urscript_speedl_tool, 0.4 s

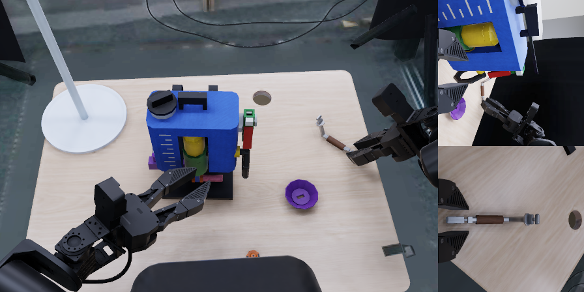R 326 885 545, -38 87 32, 64 0 77, 31. L -40 721 380, 70 26 67, 69 0 -72, 33. Camera 906, 0 84 54, 100 0 0

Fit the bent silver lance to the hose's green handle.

speedl(in_tool([-0.001, 0.001, 0.000, 0.00, 0.00, 0.00]), a=5) # right
rq_move(255) # right
speedl(in_tool([0.000, 0.000, 0.000, 0.00, 0.00, 0.00]), a=5) # left
rq_move(177) # left
